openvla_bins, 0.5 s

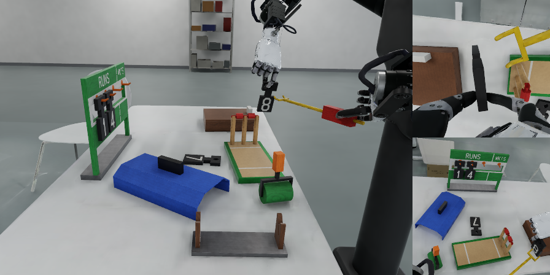R 186 -159 961, -15 87 47, 6 48 -88, 9, tips -1 111 195, -2 154 202, -11 117 143, -31 122 144, -48 130 145. L 338 -51 760, -50 25 83, 87 6 50, 21, tips 26 107 197, 28 159 206, 31 119 145, 49 121 142, 66 128 140. Camera 370, 1 -93 -36

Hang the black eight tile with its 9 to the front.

110 122 139 127 193 156 0 128 128 128 128 128 128 128 128 128 128 128 128 128 128 128 128 128 129 128 128 129 0 128 128 128 128 128 128 128 128 128 128 128 128 128 128 128
